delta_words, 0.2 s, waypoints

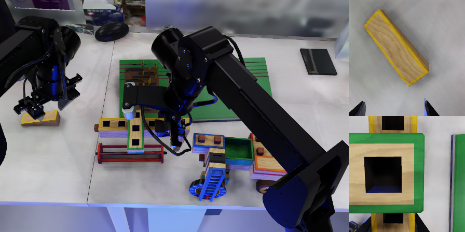R 1 555 357, -31 95 -2, -4 1 100, 31. L -273 627 437, -27 96 -4, 62 21 76, 54. Camera 700, 4 82 57, 100 -5 0

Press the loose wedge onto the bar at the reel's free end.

R right 1 tipaway 0 close 31 L left 4 down 4 away 9 tipaway 6 ccw 18 tipleft 7 close 1
